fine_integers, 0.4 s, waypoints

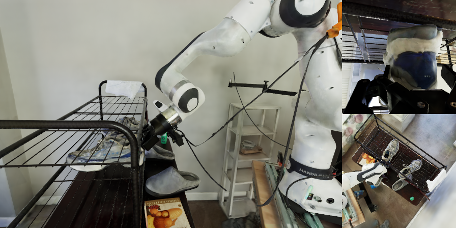R 620 195 207, 60 53 -60, -66 75 1, 88. Camera 288 682 510, 33 -90 -27, -93 -36 5
61987,19483,20667,-7841,21022,4001,8760

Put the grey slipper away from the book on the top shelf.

56483,13094,23114,-7785,21009,3973,8760
